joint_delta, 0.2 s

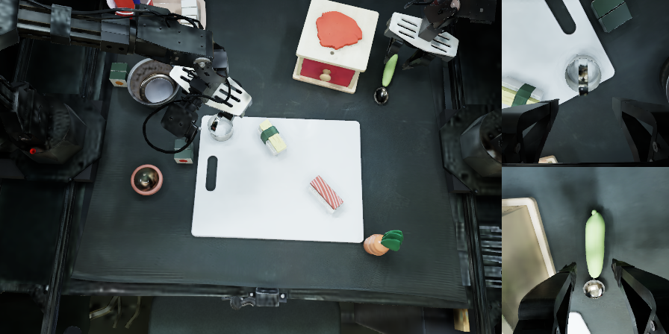R joints -55 -6 50 13 37 43, 204 -281 45, 5 19 -98, -29 -94 -20, 37. L joints 6 4 19 1 66 126, 45 111 117, 1 0 -100, 51 86 1, 55. Camera -289 27 845, 28 2 -96, 4 -100 -1

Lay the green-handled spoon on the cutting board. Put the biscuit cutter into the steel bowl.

R501534508515461473501 L496518528500453491501
